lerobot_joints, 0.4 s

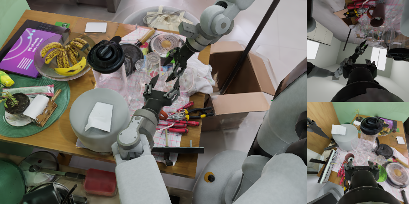R joints 50 57 -108 117 125 -15 26, 476 -58 198, 42 32 -85, 60 -80 0, 77. L joints 147 19 -78 -110 94 16 -37, 412 42 328, 17 -97 -17, 96 20 -20, 70. Camera 178 520 1040, 27 -44 -85, -86 -52 0
{"right_j1.pos": 50.4, "right_j2.pos": 56.7, "right_j3.pos": -108.4, "right_j4.pos": 116.6, "right_j5.pos": 125.5, "right_j6.pos": -15.0, "right_j7.pos": 25.5, "right_grip.pos": 76, "left_j1.pos": 146.7, "left_j2.pos": 19.1, "left_j3.pos": -77.9, "left_j4.pos": -110.0, "left_j5.pos": 94.3, "left_j6.pos": 15.9, "left_j7.pos": -37.3, "left_grip.pos": 68}

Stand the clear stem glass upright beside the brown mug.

{"right_j1.pos": 57.9, "right_j2.pos": 48.7, "right_j3.pos": -106.6, "right_j4.pos": 123.5, "right_j5.pos": 127.4, "right_j6.pos": -21.6, "right_j7.pos": 27.2, "right_grip.pos": 77, "left_j1.pos": 146.7, "left_j2.pos": 19.1, "left_j3.pos": -77.9, "left_j4.pos": -110.0, "left_j5.pos": 94.3, "left_j6.pos": 15.9, "left_j7.pos": -37.3, "left_grip.pos": 69}
